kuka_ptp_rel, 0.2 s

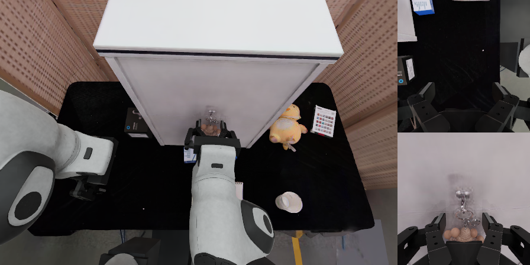R joints -36 -43 69 -164 -1 201 4, 472 -23 335, 90 5 -44, 3 -100 -4, 55. L joints 0 -40 1 -154 0 112 45, 322 250 303, -4 -2 -100, -100 0 4, 85. Camera 263 -3 797, 37 2 -93, 8 -100 1

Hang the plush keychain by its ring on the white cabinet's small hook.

R: PTP_REL {A1 5.53, A2 -0.35, A3 -5.06, A4 -1.29, A5 -0.48, A6 -2.86, A7 -1.03}
R: GRIP(57.7)
